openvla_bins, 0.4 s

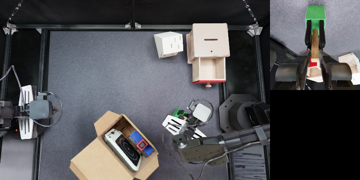R 189 113 715, 23 -27 94, -86 -50 7, 14. L -270 70 625, 44 9 89, -10 -98 15, 0. Camera 857, 0 -14 -99

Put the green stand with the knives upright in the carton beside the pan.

129 124 105 128 128 126 0 128 128 128 128 128 128 0
